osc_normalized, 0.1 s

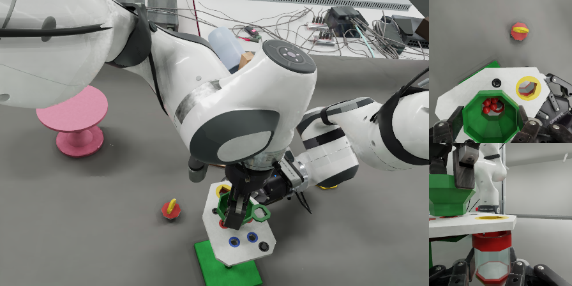R 264 40 113, -36 93 3, 93 36 0, 40. L 206 33 206, -1 0 -100, 94 -33 -1, 68. Camera -116 197 787, 63 -19 -75, -13 -98 14

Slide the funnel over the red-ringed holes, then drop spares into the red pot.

[0.000, 0.000, 0.000, 0.000, 0.000, 0.000, 0.99, 0.004, -0.006, 0.000, 0.000, 0.000, 0.000, 0.34]
